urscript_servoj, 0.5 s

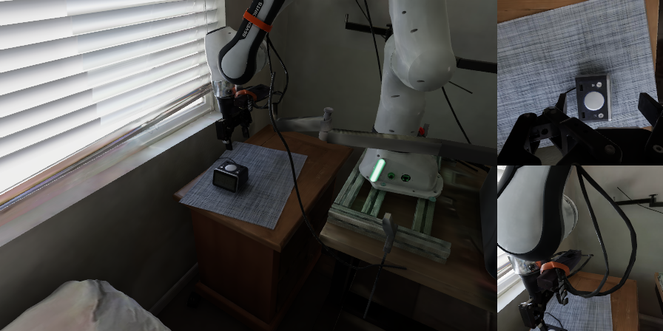R joints 24 15 -8 -139 7 143 14, 428 125 176, -18 1 -98, 8 100 -1, 86. Camera -48 865 685, 42 -71 -56, -86 -51 0
servoj([0.4182, 0.2549, -0.1461, -2.4176, 0.1226, 2.4942, 0.2495])
rq_move(1)

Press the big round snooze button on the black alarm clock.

servoj([0.4175, 0.2638, -0.1459, -2.4127, 0.1243, 2.4965, 0.2471])
